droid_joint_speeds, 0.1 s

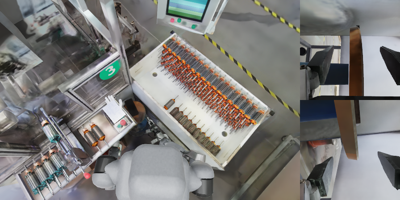R joints -48 77 -47 45 -50 -13 51, 414 81 46, 79 61 -6, 5 4 100, 66. L joints -105 81 147 -44 -90 8 61, 373 297 42, 100 -6 1, -1 0 100, 66. Camera 73 28 1475, 33 2 -94, 9 -100 1

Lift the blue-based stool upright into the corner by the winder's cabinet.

[-0.03, -0.07, -0.01, 0.09, -0.01, -0.03, 0.00, 0.25, 0.06, -0.01, -0.01, -0.06, -0.01, 0.00, 0.00, 0.25]
